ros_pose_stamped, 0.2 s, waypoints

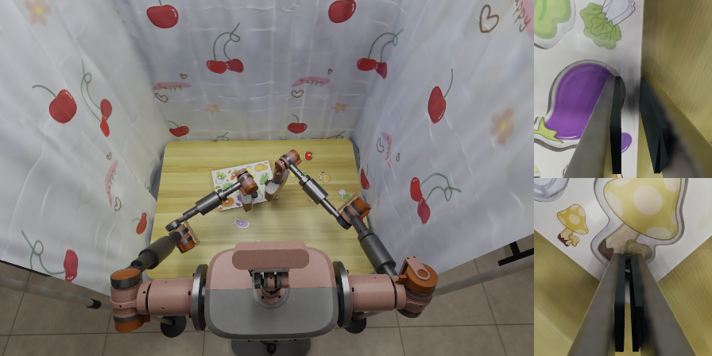R 525 -31 20, 4 7 -100, 81 -58 -1, 3. L 483 105 18, 0 1 -100, -98 -21 0, 11. Camera -122 6 1382, 48 0 -88, -2 -100 -1
right_pose: {position: {x: 0.5253, y: -0.0314, z: 0.0200}, orientation: {x: -0.888, y: -0.457, z: -0.033, w: 0.020}}
right_gripper: {position: 0.0027}
left_pose: {position: {x: 0.4834, y: 0.1049, z: 0.0175}, orientation: {x: -0.778, y: 0.628, z: 0.002, w: 0.004}}
left_gripper: {position: 0.0109}

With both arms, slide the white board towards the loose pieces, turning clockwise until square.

right_pose: {position: {x: 0.5195, y: -0.0346, z: 0.0190}, orientation: {x: -0.889, y: -0.458, z: -0.021, w: 0.015}}
right_gripper: {position: 0.0017}
left_pose: {position: {x: 0.4824, y: 0.1005, z: 0.0176}, orientation: {x: -0.767, y: 0.641, z: 0.002, w: 0.004}}
left_gripper: {position: 0.0003}
